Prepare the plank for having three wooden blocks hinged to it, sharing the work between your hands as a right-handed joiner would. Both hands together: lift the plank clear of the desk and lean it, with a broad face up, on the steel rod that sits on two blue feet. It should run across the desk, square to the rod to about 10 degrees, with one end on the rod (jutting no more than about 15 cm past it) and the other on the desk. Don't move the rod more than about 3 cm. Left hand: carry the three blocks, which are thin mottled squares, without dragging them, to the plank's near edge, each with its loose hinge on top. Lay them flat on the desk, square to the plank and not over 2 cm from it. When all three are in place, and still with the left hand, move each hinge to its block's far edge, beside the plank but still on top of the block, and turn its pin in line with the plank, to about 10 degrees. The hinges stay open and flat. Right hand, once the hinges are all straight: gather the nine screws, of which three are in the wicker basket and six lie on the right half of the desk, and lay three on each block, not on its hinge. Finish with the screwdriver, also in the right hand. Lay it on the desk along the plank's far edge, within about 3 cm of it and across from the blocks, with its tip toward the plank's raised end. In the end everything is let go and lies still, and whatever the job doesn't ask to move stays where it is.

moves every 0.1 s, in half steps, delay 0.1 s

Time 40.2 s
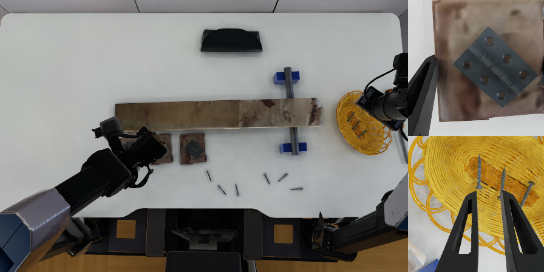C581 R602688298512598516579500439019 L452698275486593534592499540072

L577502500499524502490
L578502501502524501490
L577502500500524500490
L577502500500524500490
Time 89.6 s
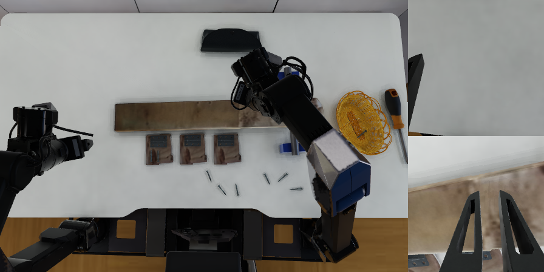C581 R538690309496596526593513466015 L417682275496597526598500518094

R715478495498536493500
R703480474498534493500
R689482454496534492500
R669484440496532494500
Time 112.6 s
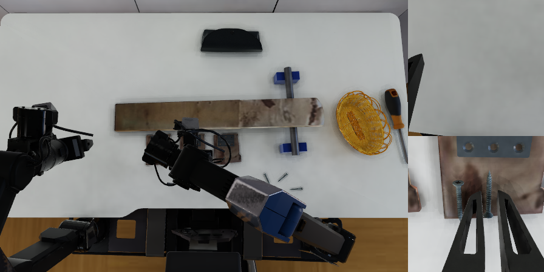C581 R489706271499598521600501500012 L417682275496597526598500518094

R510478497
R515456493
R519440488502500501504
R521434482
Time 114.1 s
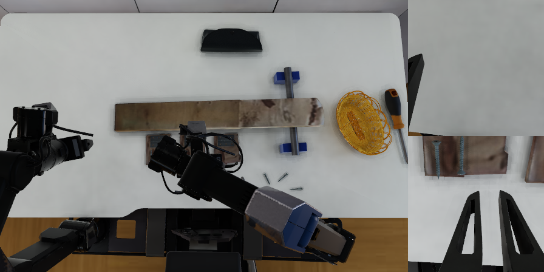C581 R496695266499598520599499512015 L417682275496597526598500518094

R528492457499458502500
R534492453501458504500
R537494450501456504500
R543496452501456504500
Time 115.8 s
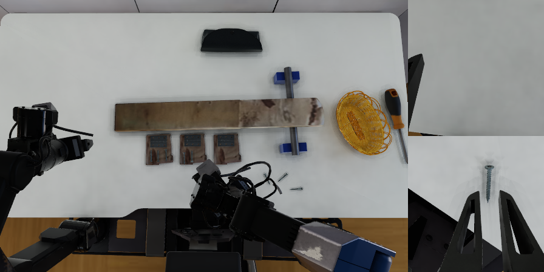C581 R509703248485597517578501563015 L417682275496597526598500518094

R505546498
R505534498
R503520499499502497484
R502510501499502497484
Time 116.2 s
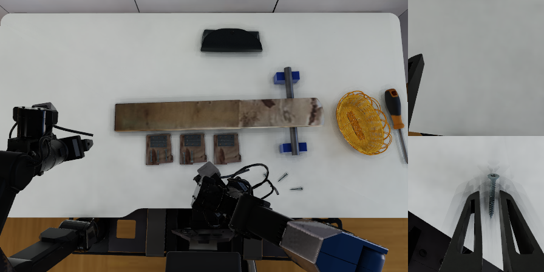C581 R510709247486598516578500562005 L417682275496597526598500518094

R502504501500502500495
R502504501
R502504501
R502504501
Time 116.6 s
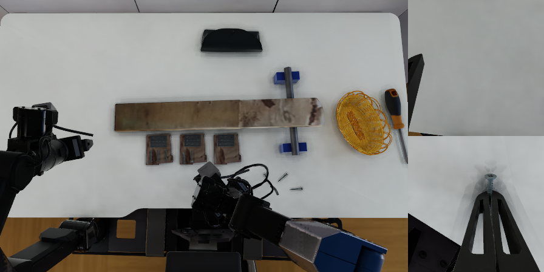C581 R509709247486598517578501562004 L417682275496597526598500518094

R502488501
R502472501
R502458501
R494446504
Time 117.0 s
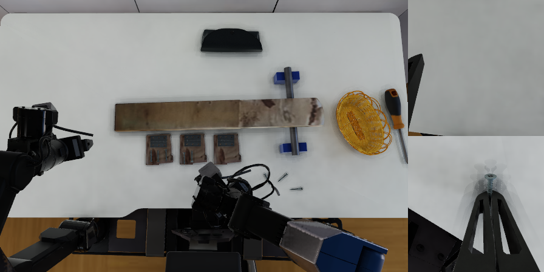C581 R511707247489598516578499562004 L417682275496597526598500518094

R495460502
R495478502
R499492502
R499494504
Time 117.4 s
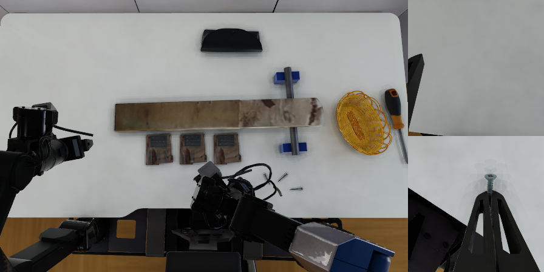C581 R510703247488598516578500562004 L417682275496597526598500518094

R499494504
R497494501
R497494501
R499496502
hold
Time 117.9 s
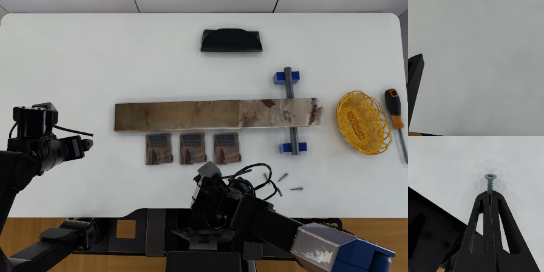C581 R510702247487598516578500562004 L417682275496597526598500518094

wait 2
R490494516500512500496
R479488533500522500496
R472494547500530500496
R473504552499536497496
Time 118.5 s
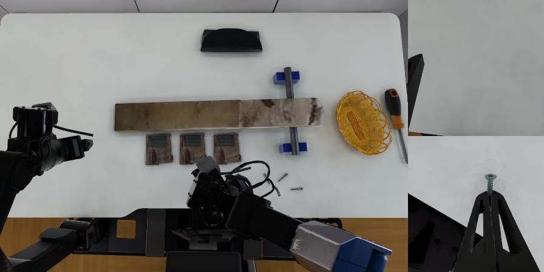C581 R506699252487597519586502552004 L417682275496597526598500518094

R474508552498536495496
R473510552498534495496
R473514552497536497496
R473518552497536497496
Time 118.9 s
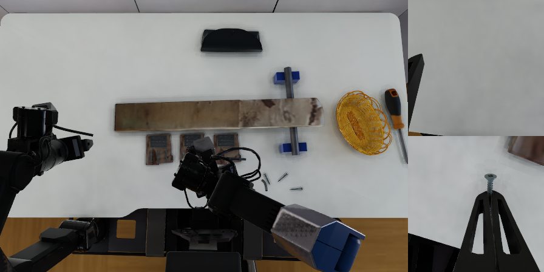C581 R501698261492598520596502528004 L417682275496597526598500518094

R473526552498536495496
R473532550499536496496
R479542539498528495496
R488548527497522497496
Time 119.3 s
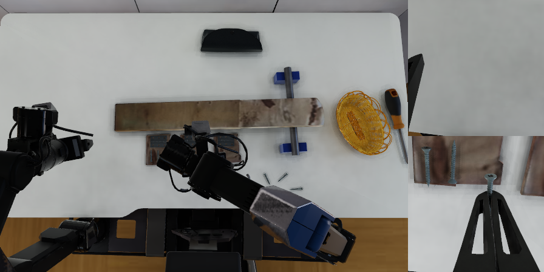C581 R496700270497598522600502505004 L417682275496597526598500518094

R496546516497514497496
R499538508
R502524505499502497514
R504514501499500497508
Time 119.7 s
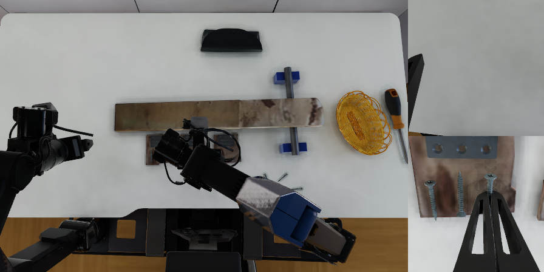C581 R495706272499598521600501500007 L417682275496597526598500518094

R504504501
hold
R511478500
R521454495
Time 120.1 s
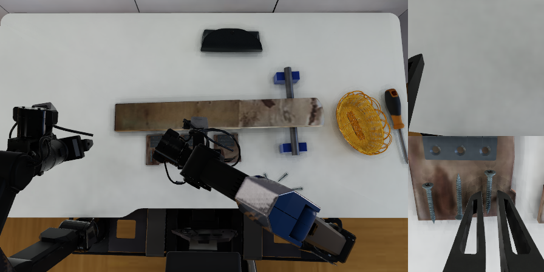C581 R496706271501598520600499500012 L417682275496597526598500518094

R528438493502502501504
R532432493
R522456497
R508478501
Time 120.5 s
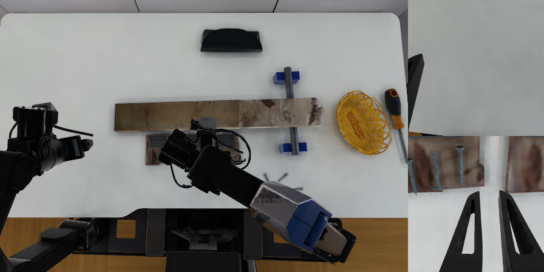C581 R500697270501598520600499499015 L417682275496597526598500518094

R501496503
hold
hold
R506500502
R517498500498496499500
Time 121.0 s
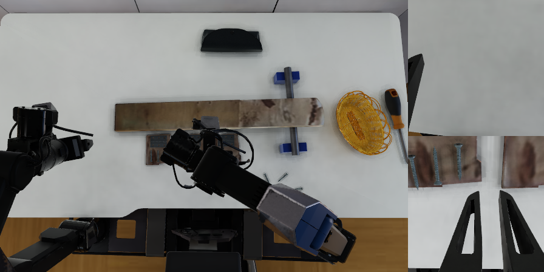C581 R501695270500598521600500499016 L417682275496597526598500518094

R532494499498490499500
R546490496499488502500
R558486492499486502500
R571484486499484502500
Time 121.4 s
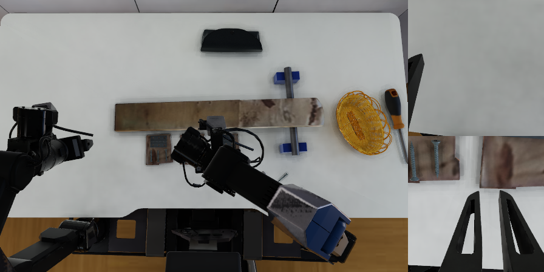C581 R509695269500598520600498509016 L417682275496597526598500518094

R580484480501482504500
R584488473502480505500
R586492470502480505500
R583498464502482505500
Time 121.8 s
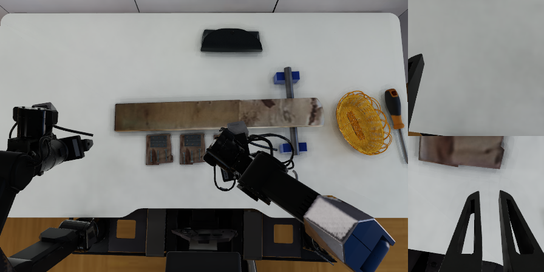C581 R524694265497598519597499525016 L417682275496597526598500518094

R579504465502484505500
R569506463503484503500
R558506468503488503500
R544506473503492503500
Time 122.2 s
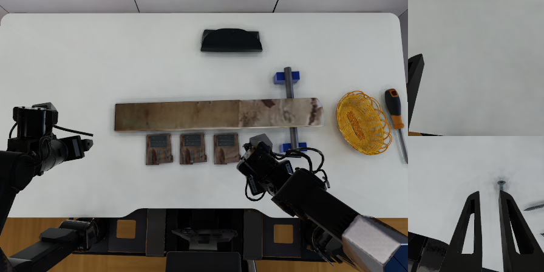C581 R537697258494598519593499536016 L417682275496597526598500518094

R527504484503496503500
R511500493
hold
hold
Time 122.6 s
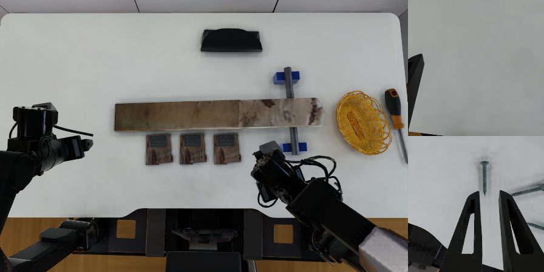C581 R541697256493598520593499538016 L417682275496597526598500518094

hold
hold
R501526496499498502500
R503550492499496502500
R506558489
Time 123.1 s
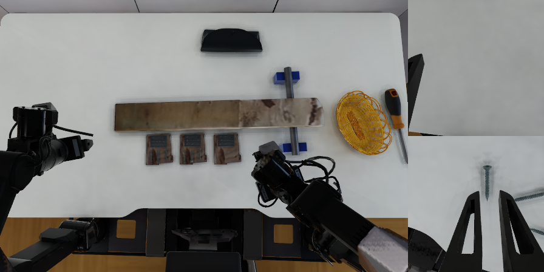C581 R540701256490597521592501539016 L417682275496597526598500518094

R503554491497498497500
R502544494
R502536494
R501520496499498497484
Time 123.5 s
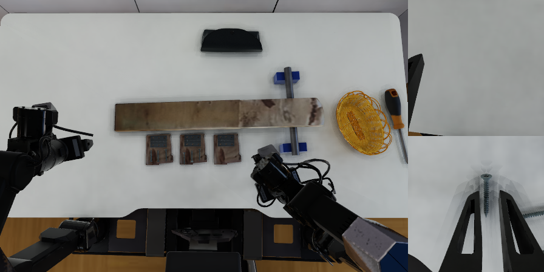C581 R541708256491597520592501539016 L417682275496597526598500518094

R501510496499498497484
R501504496499500497495
R501504496
R501504498
R501504498
R501488498
R501472498
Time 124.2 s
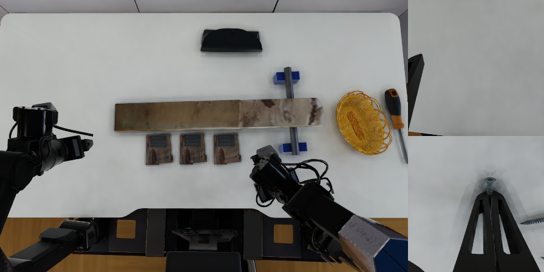C581 R541709255491598519592500540005 L417682275496597526598500518094

R500458500
R494446504
R494462504
R494480504
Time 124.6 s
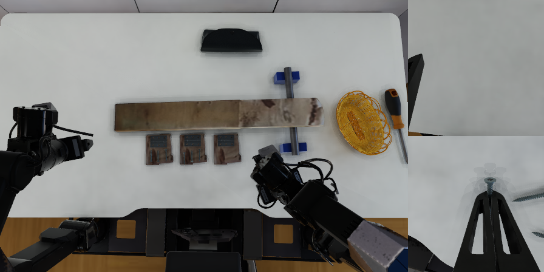C581 R542703254493598518592500540005 L417682275496597526598500518094

R497494501
R497494501
R497494501
R497494501
R497496501
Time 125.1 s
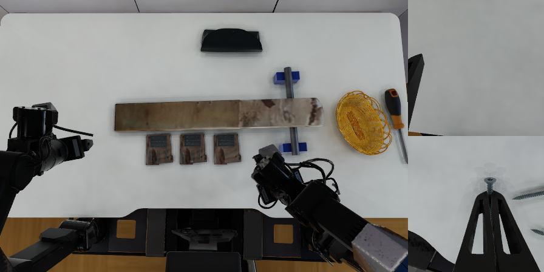C581 R541702255492598519592500540005 L417682275496597526598500518094

hold
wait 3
R481494512500506500496
R459488524500514500496
R442494532500516500496
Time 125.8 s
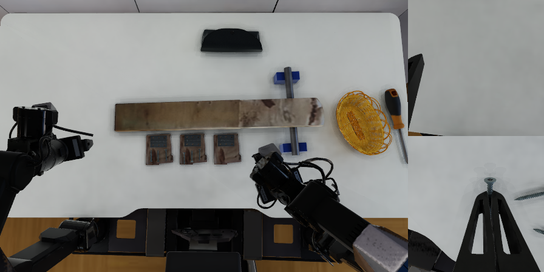C581 R538699257491597521594501535005 L417682275496597526598500518094

R438504530497518497496
R438508530497518497496
R437510532497518497496
R438512530497520497496
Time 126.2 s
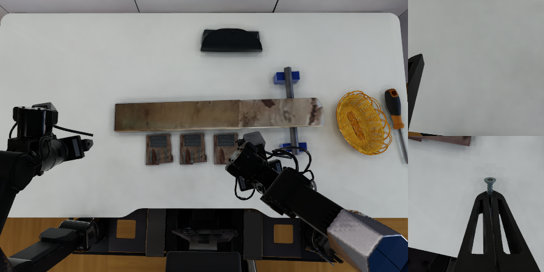C581 R526698263493597522598502521005 L417682275496597526598500518094

R437516532495520496496
R440522531495518496496
R439528533498520495496
R451540525498516495496
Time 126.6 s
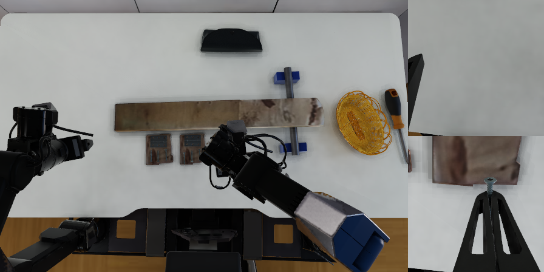C581 R514699270496597522600502506005 L417682275496597526598500518094

R461550520497514497496
R479548511497508497496
R489540507
R497524501497500497514
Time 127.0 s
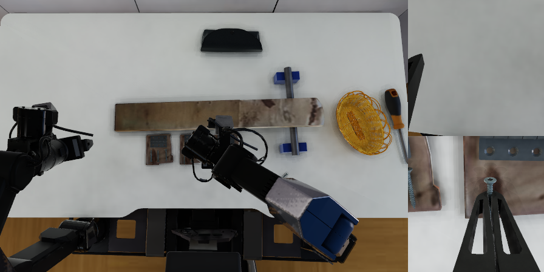C581 R509705272498598521600502500005 L417682275496597526598500518094

R503514499497500497508
R503506499
hold
R512480496
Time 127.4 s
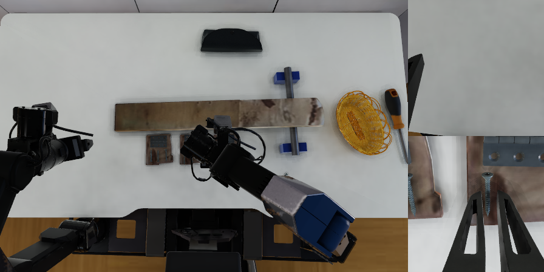C581 R509706272499598521600501501013 L417682275496597526598500518094

R520456492
R528438493
R532432493
R522454497
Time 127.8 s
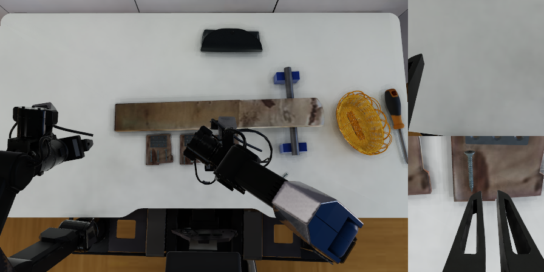C581 R513698270501598520600499501013 L417682275496597526598500518094

R508478503
R503496503
R504502501
R504504501
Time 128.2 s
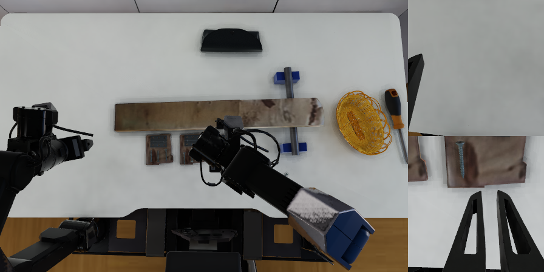C581 R514694270499598521600500501013 L417682275496597526598500518094

R503504503
R503502503
hold
hold
hold
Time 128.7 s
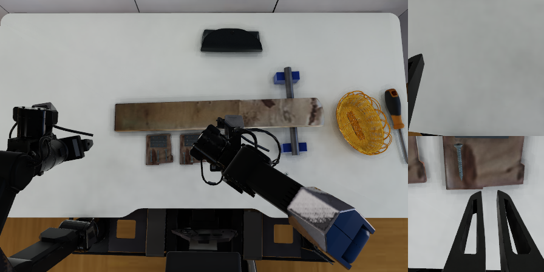C581 R515695270500598521600500500013 L417682275496597526598500518094

R505500498500504500500
R523500496500516500500
R548500492500532500500
R571496487499546502500
R585494482499554502500
R596494476502560501500
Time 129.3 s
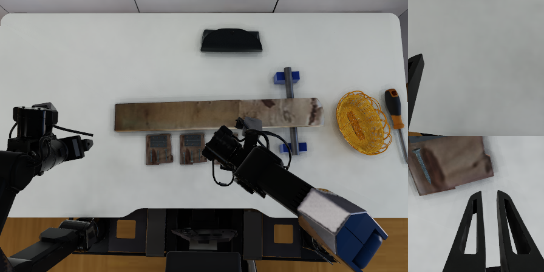C581 R526696268506598518596500471013 L417682275496597526598500518094

R599496468502562501500
R597498463502562501500
R588500464504558501500
R574502465504548499500
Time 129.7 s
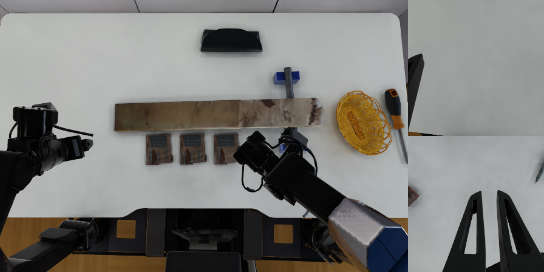C581 R545697261514598513574499433013 L417682275496597526598500518094

R558502470504538499500
R535500481504522501500
R515498493504508501500
R504498499
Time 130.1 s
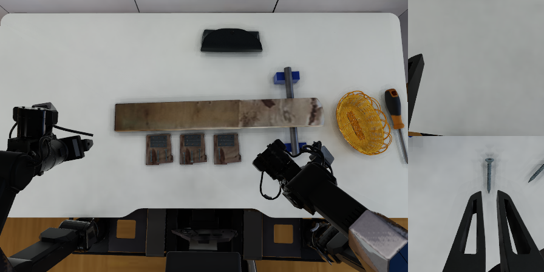C581 R552697257516598512562499421013 L417682275496597526598500518094

hold
hold
hold
R499524497
R498548495500498500500
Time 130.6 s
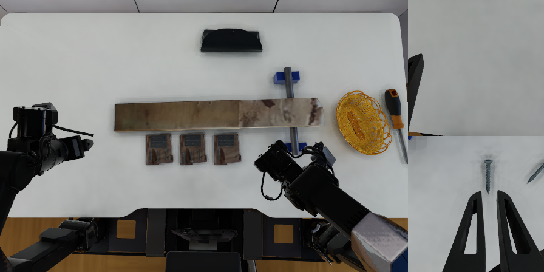C581 R552698257515598514560502420013 L417682275496597526598500518094

R499558491
R499556491
R498542493
R500532494
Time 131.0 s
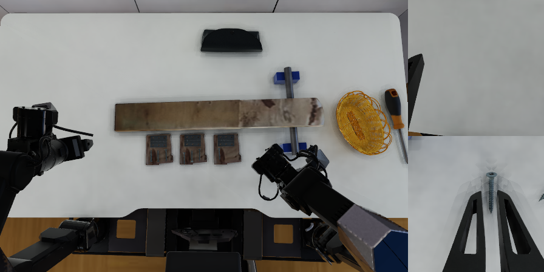C581 R552708256515598514561502421013 L417682275496597526598500518094

R499518497498496499487
R499510497498498499487
R499504497
R499504497499498497496
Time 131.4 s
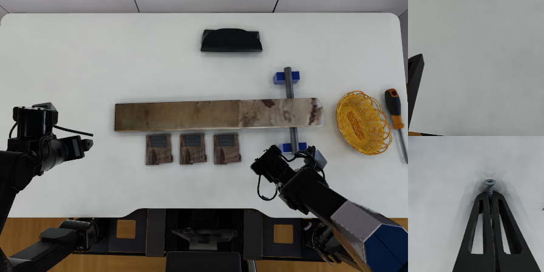C581 R552709256515598514561502421005 L417682275496597526598500518094

R499504497
R499490497
R501474498
R498458499
R495448502
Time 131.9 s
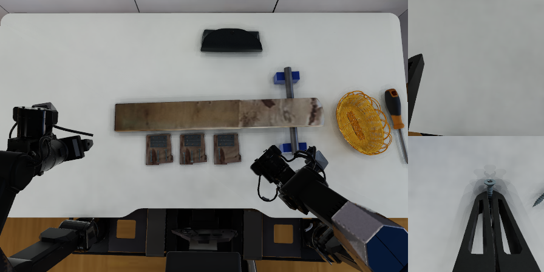C581 R553707255518598512561499421005 L417682275496597526598500518094

R495464502
R497484503
R497494501
R498496499
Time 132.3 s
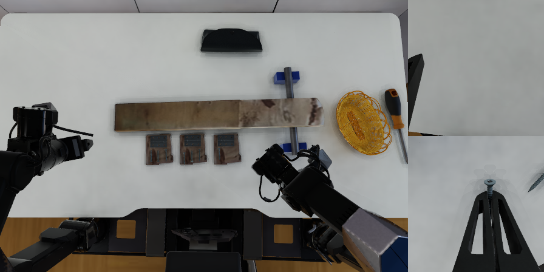C581 R553702256517598513561500421005 L417682275496597526598500518094

R498496499
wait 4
R482494508500486500496
R464486517500472500496
R451490523500466500495
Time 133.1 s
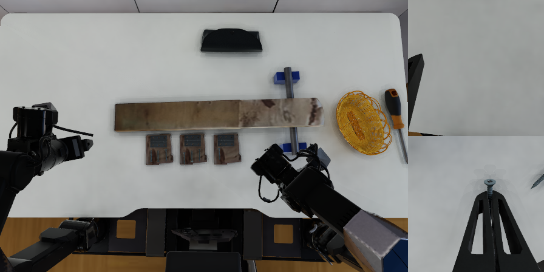C581 R551700257516598515567501425005 L417682275496597526598500518094

R448496521498464499496
R448502519498462499496
R449504522498462499496
R449506522499464497496
